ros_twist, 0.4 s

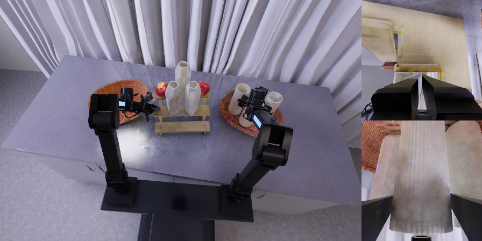R 439 -364 176, 66 -37 -66, 48 88 -1, 76. L 413 146 121, 34 -81 -48, 93 37 2, 0. Camera -190 -5 990, 53 2 -85, 7 -100 2

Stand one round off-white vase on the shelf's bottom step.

right_twist: {linear: {x: 0.003, y: 0.004, z: 0.148}, angular: {x: 0.01, y: -0.01, z: 0.01}}
right_gripper: {position: 0.035}
left_twist: {linear: {x: 0.000, y: 0.000, z: 0.000}, angular: {x: 0.00, y: 0.01, z: -0.01}}
left_gripper: {position: 0.000}
